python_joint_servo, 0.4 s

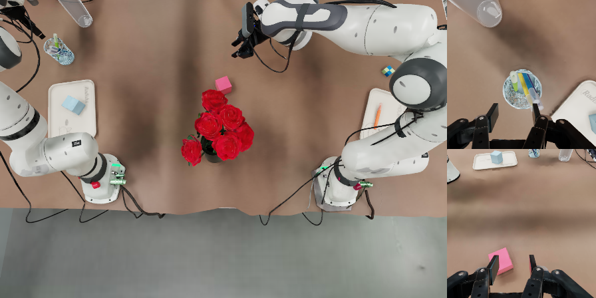R joints -1 15 41 -120 45 149 -89, 469 -55 232, -1 64 -77, 100 1 0, 49. L joints 15 21 11 -104 -6 125 72, 578 808 188, 1 0 -100, -68 -74 0, 55. Camera -158 -11 1122, 23 0 -97, 1 -100 0
right.servo_j([-0.021, 0.259, 0.719, -2.099, 0.781, 2.602, -1.551])
right.gripper.move(0.049)
left.servo_j([0.264, 0.370, 0.197, -1.811, -0.100, 2.177, 1.257])
left.gripper.move(0.055)

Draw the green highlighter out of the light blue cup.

right.gripper.move(0.050)
left.servo_j([0.261, 0.501, 0.150, -1.702, -0.115, 2.186, 1.291])
left.gripper.move(0.036)
